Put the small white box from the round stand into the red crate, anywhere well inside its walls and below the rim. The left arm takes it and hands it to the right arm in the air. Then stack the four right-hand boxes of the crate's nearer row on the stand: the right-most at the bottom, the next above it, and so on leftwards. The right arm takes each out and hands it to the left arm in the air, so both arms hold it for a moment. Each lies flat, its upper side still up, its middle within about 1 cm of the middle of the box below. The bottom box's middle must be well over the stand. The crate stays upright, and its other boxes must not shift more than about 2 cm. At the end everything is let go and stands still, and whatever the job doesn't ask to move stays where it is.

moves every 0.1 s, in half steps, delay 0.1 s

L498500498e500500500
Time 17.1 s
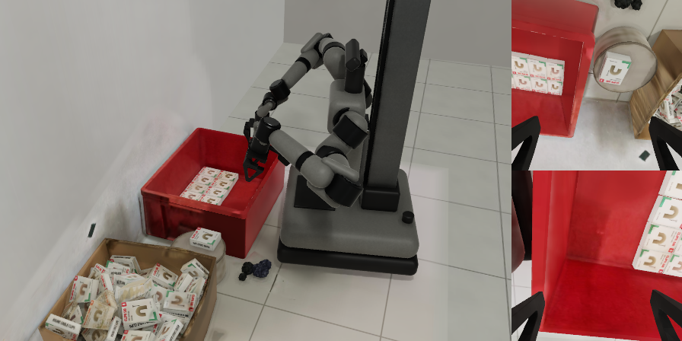C534 R501769692497600501401497513089e564683739 L491740600471595504487500401089e556705531

L492500497502500500500e496498501
L481500493502496502500e496498499
L468498486505494503500e496498499
L457496484507492507500e496500499
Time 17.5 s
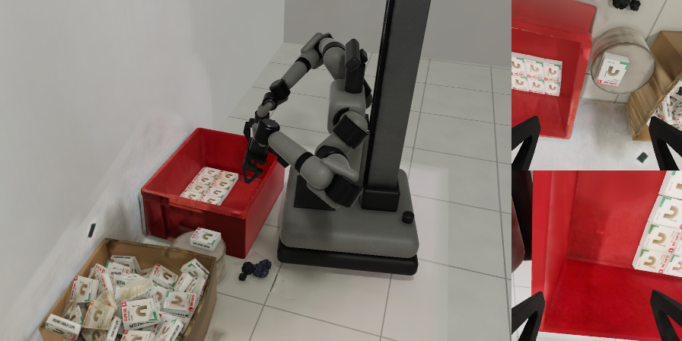C534 R501769692497600501401497513089e564683739 L489741599471596504489500401089e556705531

L450498477507490507500e495500497
L448500473509488507500e495502497
L441496468509488509500e494502497
L436498462509488509500e494502497
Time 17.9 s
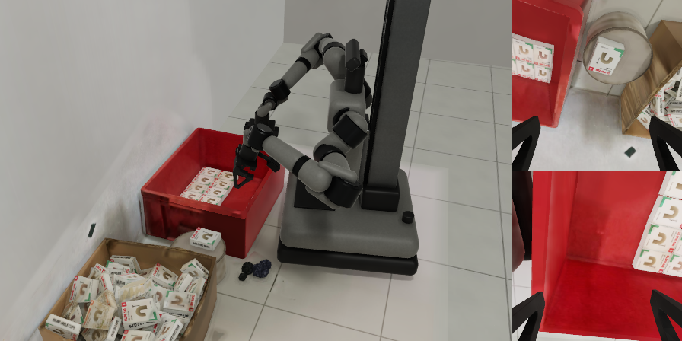C534 R501769692497600501401497513089e564683739 L481742594467594505496504400089e555706530

L434502459509488509500e492504497
L434506459510488511500e492506497
L436506458510488511500e490508497
L435506456510490511500e488508500
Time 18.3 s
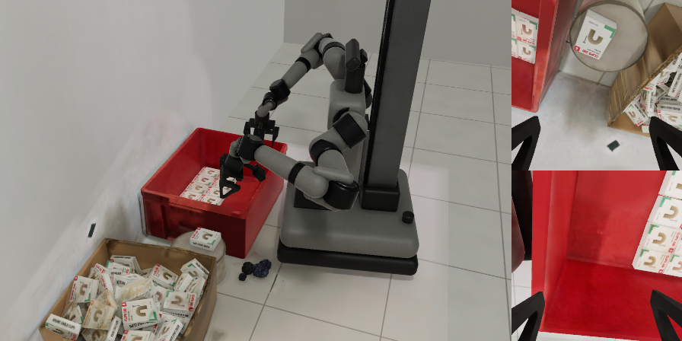C534 R501769692497600501401497513089e564683739 L467746585461592508506511401089e554707530

L438512458510492511500e486508500
L442518464507494509500e486506502
L449526469507496507500e482506502
L454528474507498507500e482506504
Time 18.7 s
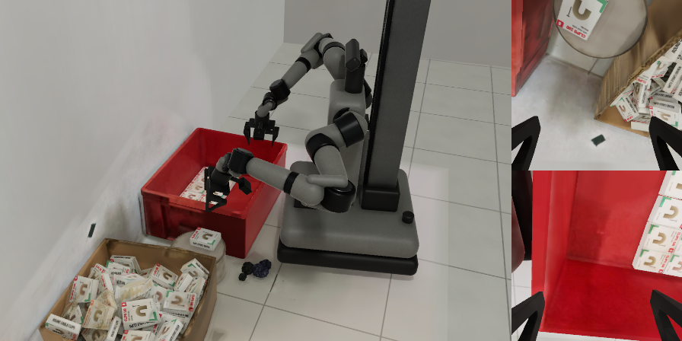C534 R501769692497600501401497513089e564683739 L457750577457590510511516402089e552709530

L459534479505500505500e480506505
L466540489505504503500e477506507
L469540498503508504500e475506509
L475540508500512502500e473504510
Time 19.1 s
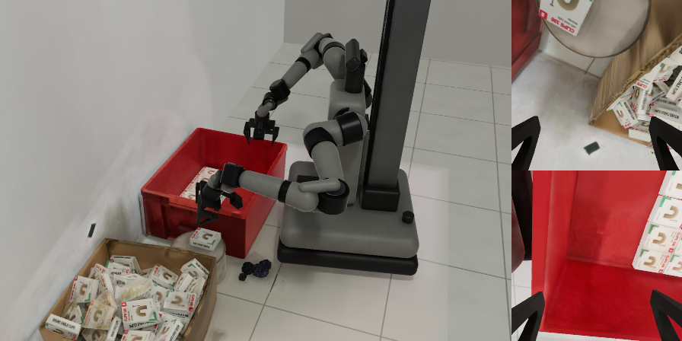C534 R501769692497600501401497513089e564683739 L450761572455588513512520403089e548711531

L484542518500514500500e473502512
L487540524500516500500e475500511
L494542527498518500500e475498511
L500542530498520498500e476496513
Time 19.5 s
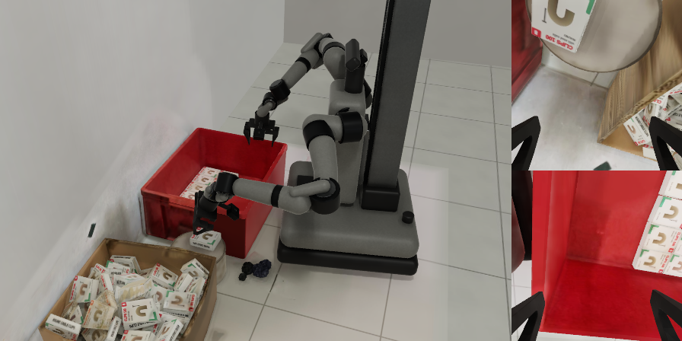C534 R501769692497600501401497513089e564683739 L448774575458589516501519402089e543712533

L505538534498522498500e476496513
L509534533496524499500e476494513
L513532535494524499500e478492513
L517532532494522497500e478492513
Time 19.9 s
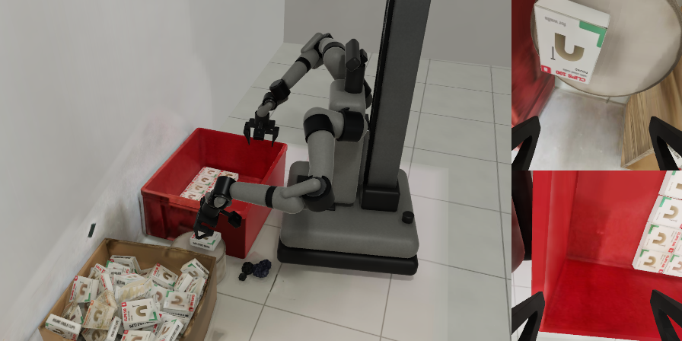C534 R501769692497600501401497513089e564683739 L450784582463591520487516402089e538712536

L516526528495522497500e480492513
L513522524496522499500e482492513
L515518518494520497500e483490510
L514516516494516497500e487492510
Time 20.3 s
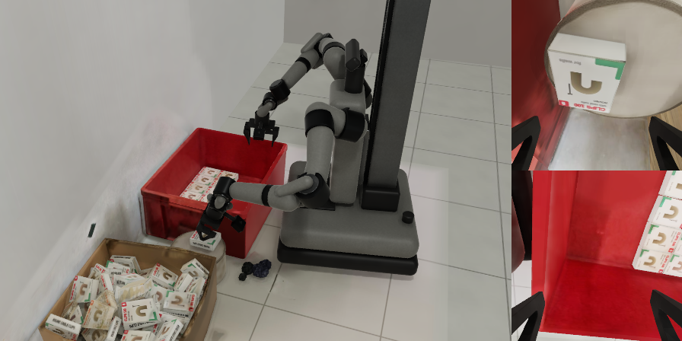C534 R501769692497600501401497513089e564683739 L454791588468592522472513405089e535711539

L512510513496514499500e491492507
L509506509498510498500e493492505
L505502503e496494503
Le498496500
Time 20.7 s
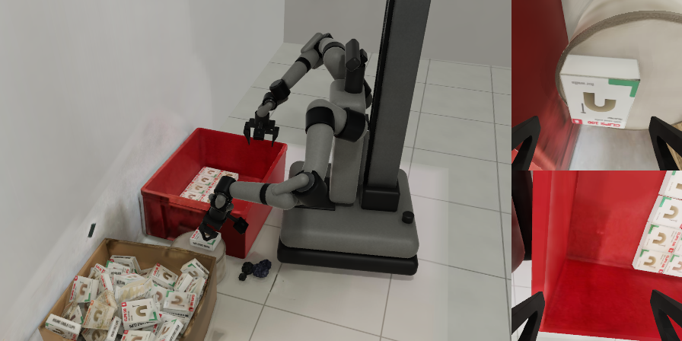C534 R501769692497600501401497513089e564683739 L457794590471593522465511407089e533711540

hold
hold
hold
hold
hold
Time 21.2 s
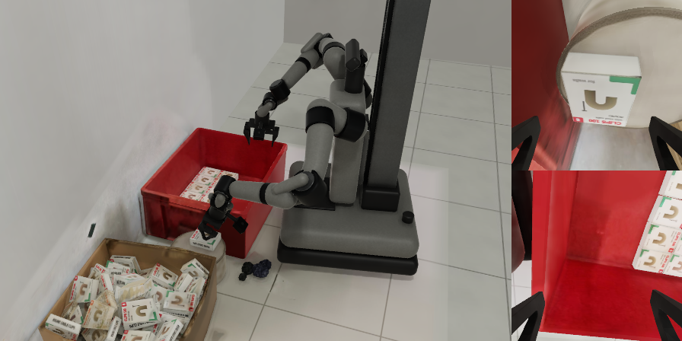C534 R501769692497600501401497513089e564683739 L457794591471593522465511407089e533710540

hold
R498500498500494498500 L498522500500502500495
R495498495502486498500 L494542503500502500495
R489496491504474497500 L499550506
R486496486503466495500 L506548511
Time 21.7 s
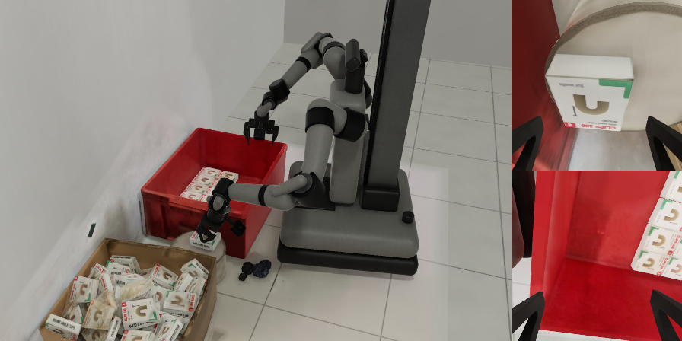C534 R501769691498600501400498506089e564682738 L455798590471593521463509407084e532713541

R486494484503462495500e482476486 L503538508
R484494486503462495500e482474484 L501528506
R478488487506462497500 L501518504
R480488485506462497500 L501512504
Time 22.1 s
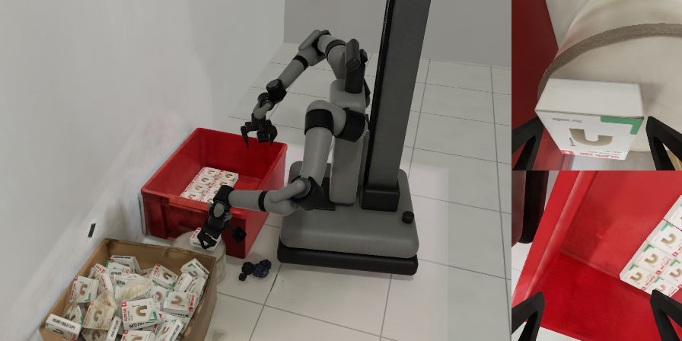C534 R499769689502600503402502479089e561679736 L455804590471593521463510407084e532718543

R484492484505460495500 L501506504500500500484
R484494484505462495500 L501504504500500500484
R484496484508462497500 L501502504500500500475
R482492484508460499500 L500500502500498500483
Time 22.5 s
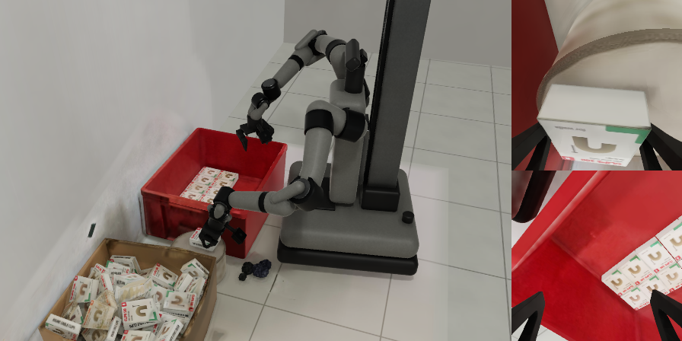C534 R496768685504600507412507453089e557679735 L456805590471593521463510408066e532718544

R482492484506460499500 L500498502500498500482
R482492484506462499500 L501496504500500500482
R482494486508462499500 L500490502500500500482
R482494484508462499500 L500484502
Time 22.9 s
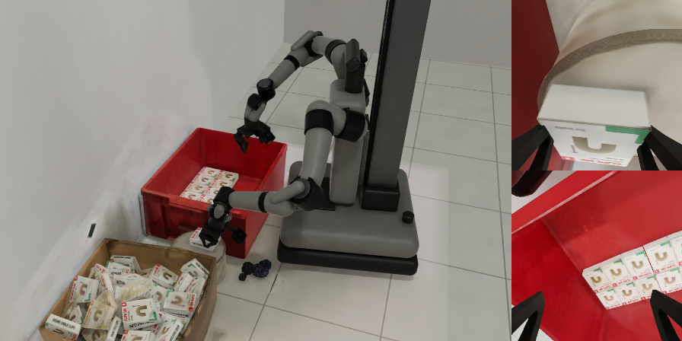C534 R493767682503599512429511431089e553680733 L456805591471593522463510408063e532718544

R482494484508462499500 L502468502
R482494484508462501500 L502454500
R484494486506468501500e478490485 L496434499498504502490
R486494490506472501500e482488484 L497426496494510503490
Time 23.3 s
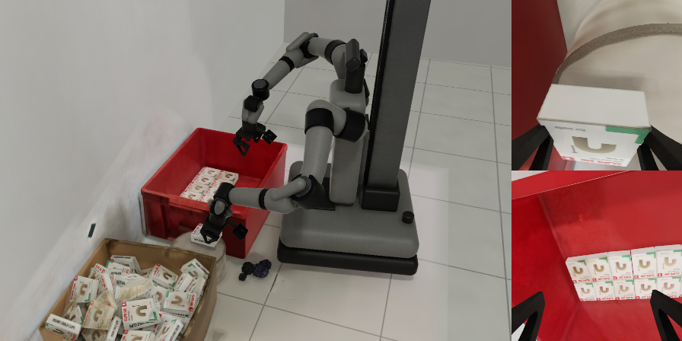C534 R490766679499598518449515415089e549680731 L457800591473594523463512408063e532715542

R486492490506474501500 L498420498494512503490
R490496489502484502500 L496444499496508503490
R491498491502484502500 L498446500496510503490
R489498493504478501500 L502434502496514503490
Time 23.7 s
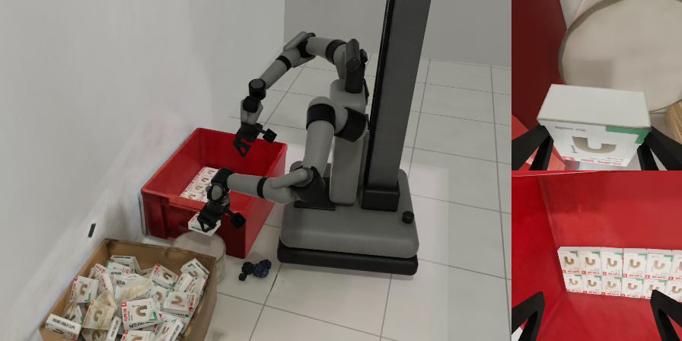C534 R488765678497598521463518409089e546679729 L456787590473594521456507410063e532706540

R488496489504476501500 L503422504496516503490
R488494489503484504500 L494436501497512505490
R486494490503478504500 L496440513495520505490
R484494486505470503500 L501436524491530505490
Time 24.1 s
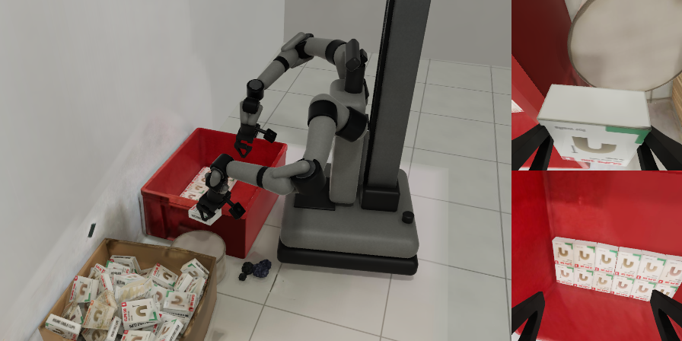C534 R487765677493597523476520405089e544680728 L457776591474594521447504415063e532700539

R486494488505476503500 L500446526495524505490
R486494484503474504500 L498458541495526509490
R482494484505466503500 L503470548493534509490
R479494481505462505500 L507478564493540509490
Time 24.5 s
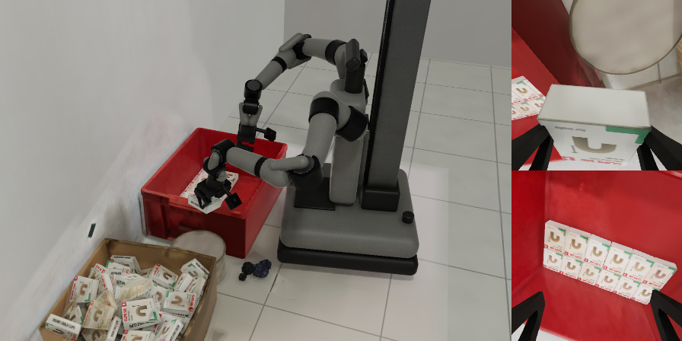C534 R485765674487596524496523403089e541680726 L456766595474594520432497427063e530698541

R481492478505460505500 L507488568493540511490
R483492480505460505500 L508496570493540511490e475474526
R481492480505462505500 L506498572495540511490e473424538
R481494480503462506500 L493486568496538515490
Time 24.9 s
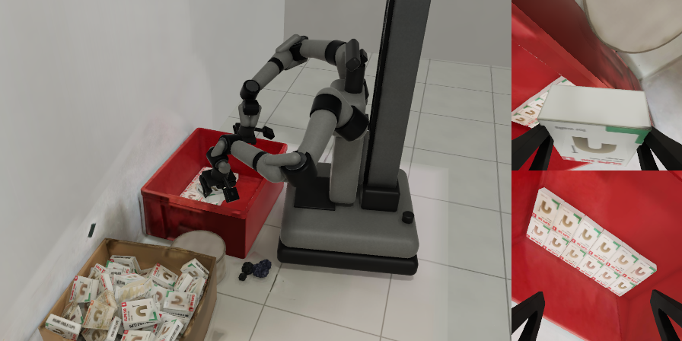C534 R481763671477595522522527406089e538680724 L461768608476594523414490450063e526696545

R481494480503462506500 L480472559497536521490
R483494482503462506500 L482474563499534520490
R487498478503460506500 L488480560498532516490
R487498480503462506500 L493490553500528512490
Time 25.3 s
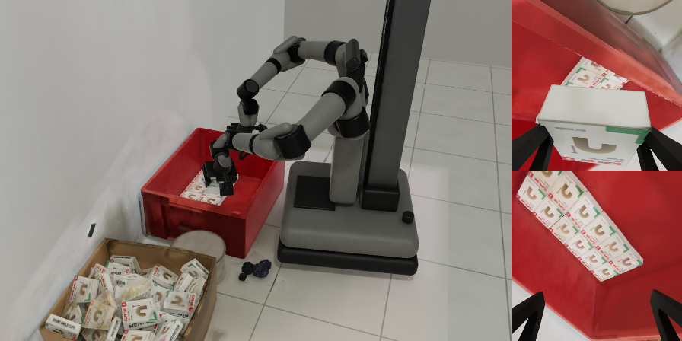C534 R477762669468593519543531415089e536681722 L460767618473593526406481470063e521681554

R491498475501462506500 L496492547501524510490
R489498477501462506500 L496492541501522510490
R489500479501460504500e496522503 L499494536499520508490e491472538
R491500479501462504500e498520502 L499494535501518506490
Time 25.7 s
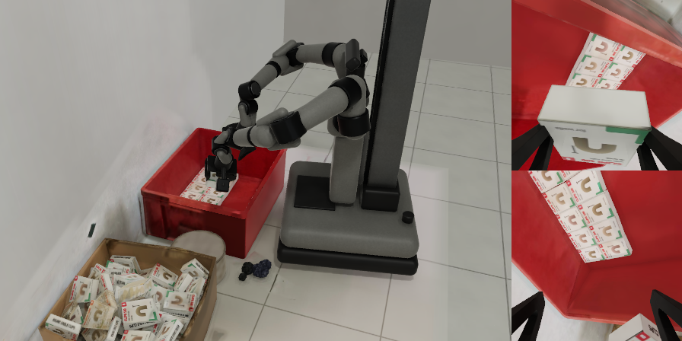C534 R473761665459591509565536433089e535687723 L461767627472591530404475488063e519675562

R489498481501462506500 L499492536503516506490
R491498479499464504500 L502498528501514506490
R492500485499468504500 L501500524501514506490
R492498485499468504500e507452493 L498498527503512506490
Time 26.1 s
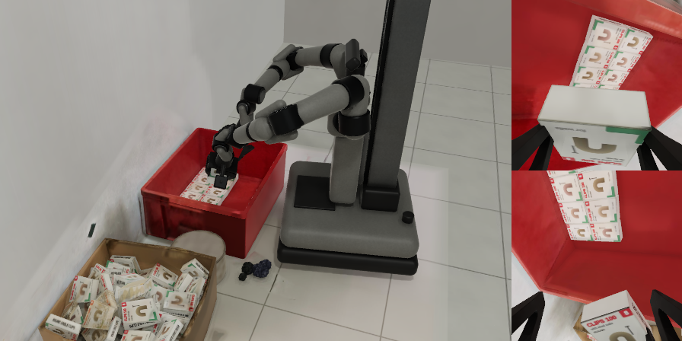C534 R470760660454589497579539453089e535689723 L462767632473590534404472499063e517671567

R492496487499468504500e508424485 L496496527501512506490
R482484500501482508500 L498496518501508506490e498480529
R477480497501484510500 L498496518503508506490e500478528
R488492489499480504500e502436471 L495494521503506506490
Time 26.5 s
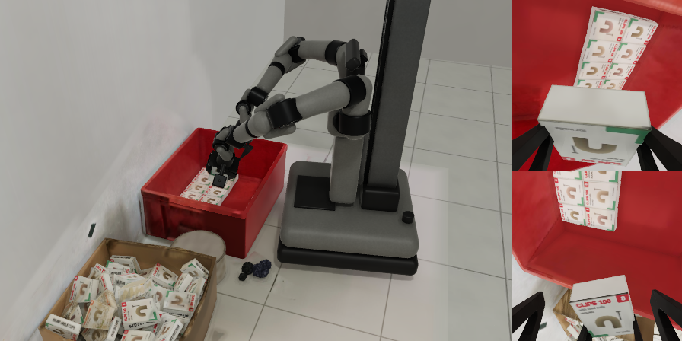C534 R469760657453587487586541468089e536680721 L462768635474590535405470506063e516669571

R489494495501480504500 L493494523503506506490
R484482488499480506500 L497496521503506504490
R488490487499480504500e499452466 L494496517503506504490e500482530
R491496491501482504500 L496498517503508504490e501478536
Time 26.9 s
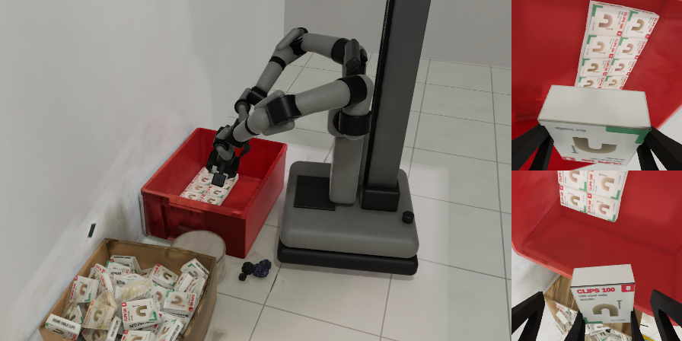C534 R468759656453586479588543479089e537670716 L462768637475589537406469510063e516668574

R491490491501484504500 L497494519503506506490
R495492491500490502500e500480482 L496492517505502503490
L497494510
L497496508
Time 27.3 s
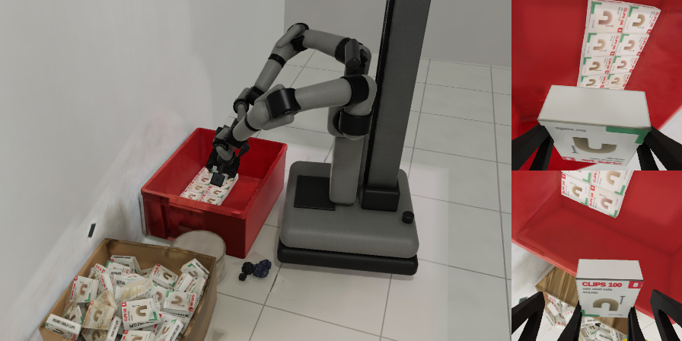C534 R466759655454585476589545487089e537665712 L463769638475589537406468514063e516665578

L497496508e501494508
L497496508
L495494511
L497498506
